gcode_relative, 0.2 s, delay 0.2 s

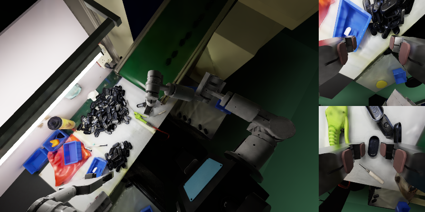R 566 -74 11, 9 3 -100, 40 -92 1, 52. L 440 453 113, -8 0 -100, -63 -77 5, 102. Camera 383 5 1037, 14 -15 -98, -70 -72 1

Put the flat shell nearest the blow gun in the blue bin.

T1 G91 G1 X-0.2 Y0.5 Z0.0 A0.0 B0.0 C0.0 S26.8
